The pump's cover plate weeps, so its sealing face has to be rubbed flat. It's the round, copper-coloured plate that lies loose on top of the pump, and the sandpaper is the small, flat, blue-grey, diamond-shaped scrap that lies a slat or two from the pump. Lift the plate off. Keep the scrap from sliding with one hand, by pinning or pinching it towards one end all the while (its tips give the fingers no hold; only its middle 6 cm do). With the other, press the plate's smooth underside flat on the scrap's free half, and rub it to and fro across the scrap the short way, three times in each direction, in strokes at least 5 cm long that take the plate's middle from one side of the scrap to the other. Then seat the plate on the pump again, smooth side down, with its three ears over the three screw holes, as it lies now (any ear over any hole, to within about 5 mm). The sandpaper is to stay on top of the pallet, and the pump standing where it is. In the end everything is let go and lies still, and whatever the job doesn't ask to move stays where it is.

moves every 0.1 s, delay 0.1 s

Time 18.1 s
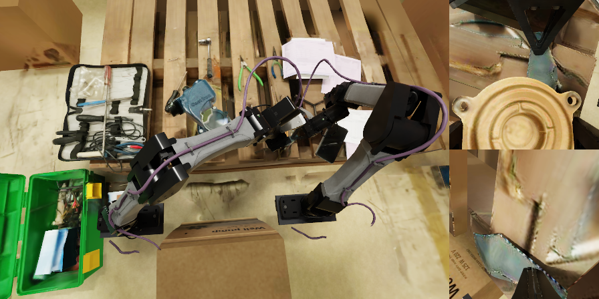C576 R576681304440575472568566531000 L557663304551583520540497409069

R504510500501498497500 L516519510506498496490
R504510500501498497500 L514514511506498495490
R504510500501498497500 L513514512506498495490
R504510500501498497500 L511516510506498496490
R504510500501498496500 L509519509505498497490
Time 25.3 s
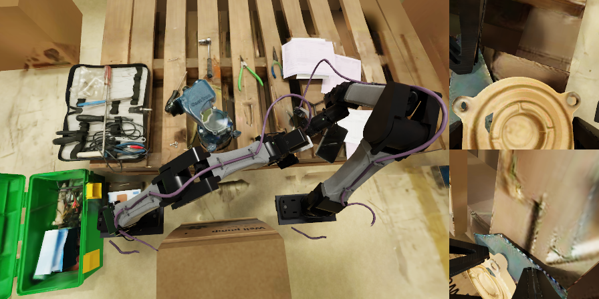C576 R576681304440575472568566531000 L570680293553582521537500407069

R504510500501498496500 L475507543500490502490
R504510500501498497500 L475506543500490502490
R505510500501498497500 L478505537500491502490
R505510500501498497500 L484505525500494502490
R504510500501498496500 L489504517500497502490
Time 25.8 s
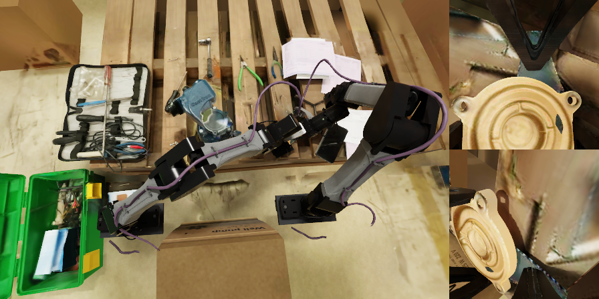C576 R576681304440575472568566532000 L565680304552582525544499410069

R504510500501498496500 L494505506500499502490
R504510500501498497500 L496506499500501502490
R505510500500498497500 L500507489500503502490
R505510500501498496500 L505507479500505502490
R504510500501498496500 L508507473500506502490
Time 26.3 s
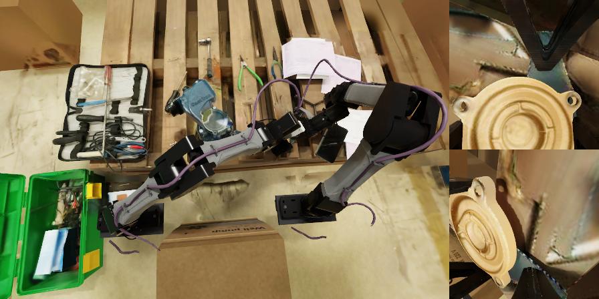C576 R576681304440575472568566532000 L564680305551582525545499411069

R504510500501498497500 L511507465499508502490
R505510500501498497500 L511506465499508502490
R505510500501498496500 L508506470499507501490
R504510500501498496500 L504505481499504501490
R504510500501498496500 L501504489
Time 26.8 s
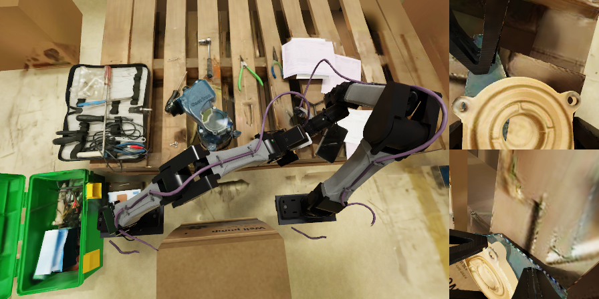C576 R576681304440575472568566532000 L570680295552582523539501408069

R505510500501498497500 L495505500499500501490
R505510500501498496500 L491506508500498502490
R505510500501498496500 L486506517499496502490
R504510500501498496500 L482506525499495502490
R505510500501498496500 L479506533499493502490
R505510500501498496500 L475506540499492502490
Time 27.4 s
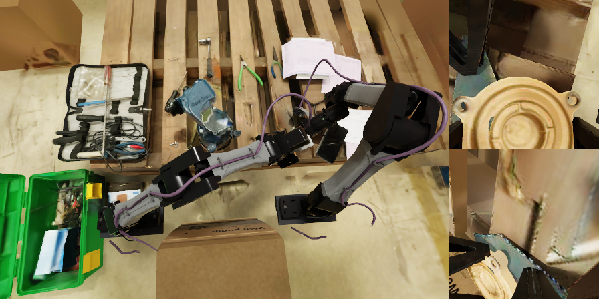C576 R576681304440575472568566532000 L570680295553582522539500408069

R505510500501498496500 L475506540500492502490
R505510500501498496500 L478505535500492502490
R505510500501498496500 L484505524500495502490
R505510500501498496500 L488504518500497502490
R505510500501498496500 L492505507500499502490
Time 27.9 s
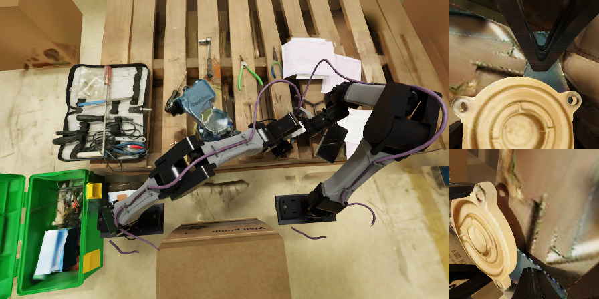C576 R576681304440575472568566532000 L565680305551582525545499411069

R505510500501498497500 L495506500500501502490
R505510500501498496500 L500506489500503502490
R505510500501498496500 L504507479500505502490
R504510500501498496500 L507507473500506502490
R505510500501498497500 L510507465500508502490
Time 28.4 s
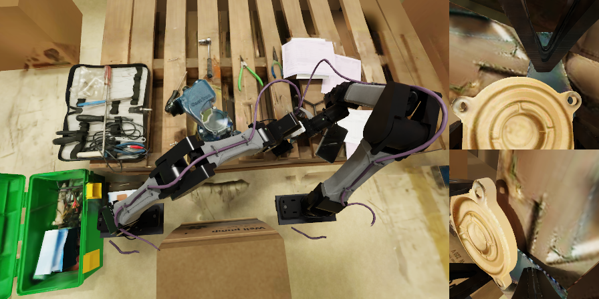C576 R576681304440575472568566532000 L565680305551582526545500411069

R505510500501498496500 L511506464499508502490
R505510500501498496500 L508505470499507501490
R504510500501498496500 L503505481499505501490
R505510500501498496500 L500503490
R505510500501498496500 L494505501500500501490
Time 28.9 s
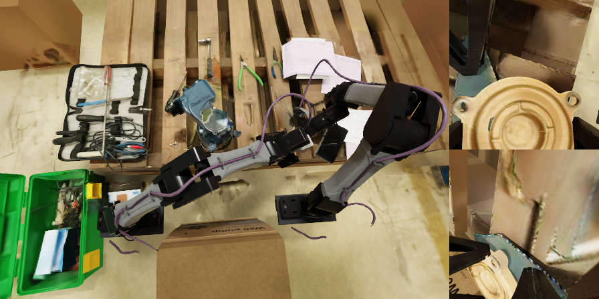C576 R576681304440575472568566532000 L570680294552582522538501408069

R505510500501498496500 L490505509500498501490
R505510500501498496500 L485506519500496502490
R505510500501498496500 L482506525500495502490
R505510500501499496500 L481507526500495502490
R505510500501499496500 L479507529500494502490
R505510500501498496500 L480506527500494502490
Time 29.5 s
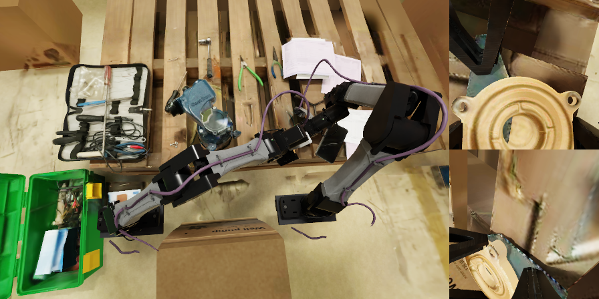C576 R576681304440575472568566532000 L569680297552582523540500408069

R505510500501498496500 L482506524500495502490
R505510500501498496500 L483506521500496502490
R505510500501498496500 L484506519500496502490
R505510500501498496500 L485506518500496502490
R505510500501498496500 L486505518500497502490
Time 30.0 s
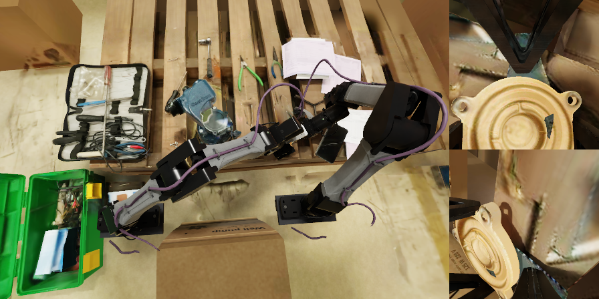C576 R576681304440575472568566532000 L566680302552582525544499410069

R505510500501498496500 L486505518500497502490
R505510500501498496500 L486504519500497501490
R505510500501498496500 L487504517500497501490
R505510500501498496500 L489504514501498502490
R505510500501498496500 L491504511
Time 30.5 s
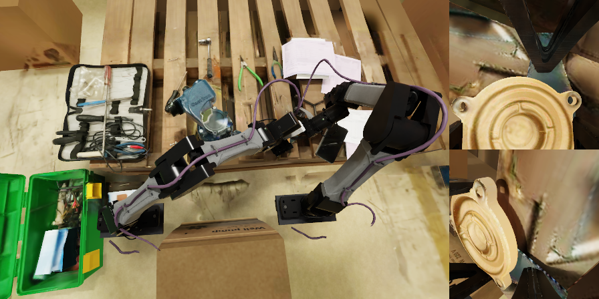C576 R576681304440575472568566532000 L564680305551582525546499411069

R505510500501498496500 L492504509
R505510500501498496500 L492504509
R505510500501498496500 L492504509
R505510500501498496500 L492504508
R505510500501498496500 L492504508
R505510500501498496500 L493504507
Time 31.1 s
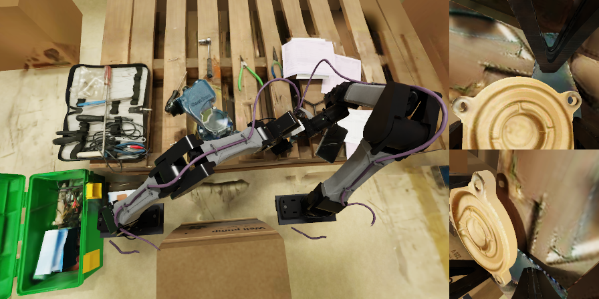C576 R576681304440575472568566532000 L564680306551582526546499411069

R505510500501498496500 L494504504
R505510500501498496500 L496504500
R505510500501498496500 L497504498
R505510500501498496500 L498504497
R505510500501498496500 L498504497
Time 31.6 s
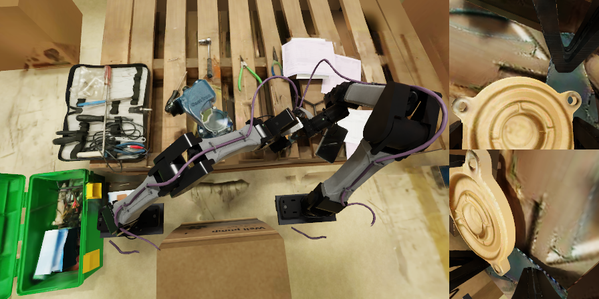C576 R576681304440575472568566532000 L563680309551582527546500411069

R505510500501498496500 L498504497
R505510500501498496500 L498504497
R505510500501498496500 L498504497
R505510500501498496500 L498504497
R505510500501498496500 L498504497
R505510500501498496500 L498503497
R505510500501498496500 L500496499500500500490
R505510500501499496500 L502489501500500499490
R505510500501498496500 L501477501
R505510500501498496500 L500466500
R503506499501498496500 L495452499
R502503499501498496500 L491439498
R500499499501498496500 L490426497501501496490
R500499499501499496500 L499427500502501491490
R500498499501499496500 L508430502503502488490
